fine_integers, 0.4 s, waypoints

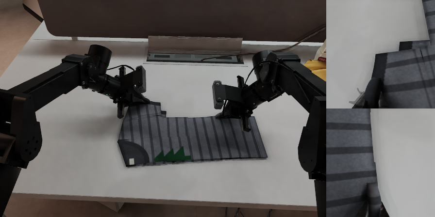R 545 -179 28, 21 50 -84, 97 0 24, 11. L 585 74 32, 28 -71 -65, -95 -10 -31, 12. Camera -33 -36 608, 71 5 -70, 7 -100 0
54455,-17931,2823,-19420,-20663,-7893,1082,58475,7378,3184,18042,-18696,11112,1152

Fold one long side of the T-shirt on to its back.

54633,-17789,3795,-19339,-20924,-8150,0,57820,7312,4925,18217,-18587,11152,0
